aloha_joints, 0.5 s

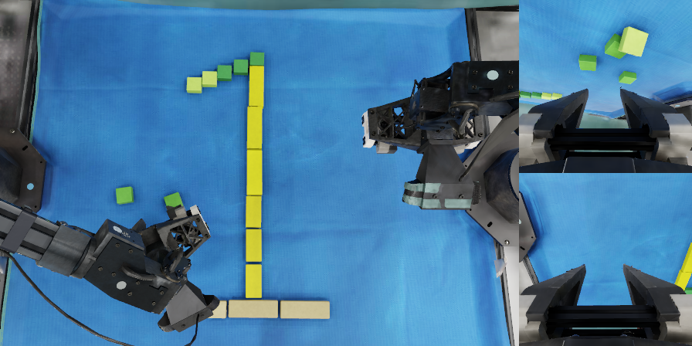R joints -8 -17 35 0 72 -98, 41 -220 164, 0 -1 -100, 0 100 -1, 47. L joints -25 18 18 21 81 29, -66 160 77, 50 22 -84, -45 89 -3, 41. Camera -158 8 801, 23 -2 -97, 0 -100 2
[-0.442, 0.309, 0.317, 0.362, 1.407, 0.506, 0.61, -0.139, -0.297, 0.613, -0.003, 1.263, -1.709, 0.70]

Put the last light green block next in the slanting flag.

[-0.657, 0.351, 0.269, 0.398, 1.449, 0.554, 0.60, -0.139, -0.297, 0.613, -0.003, 1.263, -1.709, 0.71]
